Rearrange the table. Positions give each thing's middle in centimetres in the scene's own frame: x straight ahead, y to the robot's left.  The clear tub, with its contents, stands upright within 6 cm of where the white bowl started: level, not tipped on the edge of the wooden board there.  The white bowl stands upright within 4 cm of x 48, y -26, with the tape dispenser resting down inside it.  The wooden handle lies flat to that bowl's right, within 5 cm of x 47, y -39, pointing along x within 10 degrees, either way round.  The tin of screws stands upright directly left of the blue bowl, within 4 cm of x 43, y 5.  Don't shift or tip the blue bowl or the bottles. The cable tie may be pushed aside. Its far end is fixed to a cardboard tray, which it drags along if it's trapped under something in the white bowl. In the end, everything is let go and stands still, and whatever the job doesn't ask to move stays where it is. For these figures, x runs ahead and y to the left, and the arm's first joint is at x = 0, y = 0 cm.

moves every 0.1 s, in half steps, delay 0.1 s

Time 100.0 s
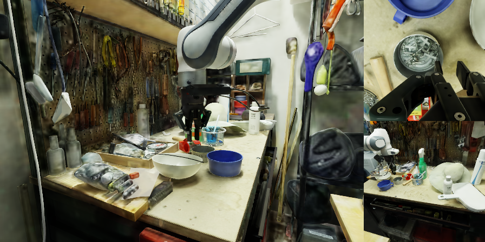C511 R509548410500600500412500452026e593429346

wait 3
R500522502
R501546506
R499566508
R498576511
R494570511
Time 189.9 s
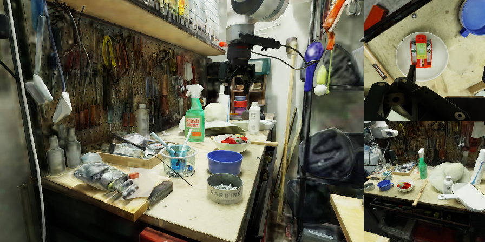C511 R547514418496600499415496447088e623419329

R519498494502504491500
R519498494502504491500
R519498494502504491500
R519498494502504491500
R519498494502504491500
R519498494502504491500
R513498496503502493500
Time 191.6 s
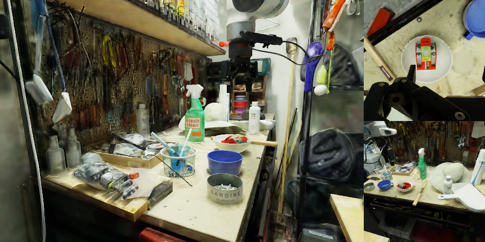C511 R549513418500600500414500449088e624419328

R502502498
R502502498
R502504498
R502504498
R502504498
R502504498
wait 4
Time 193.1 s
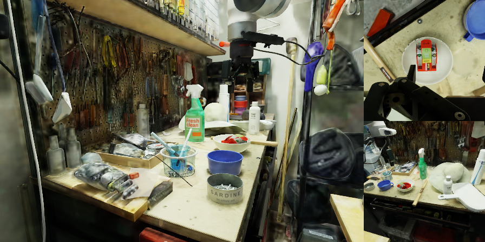C511 R550513417500600500414500449088e624419327

done
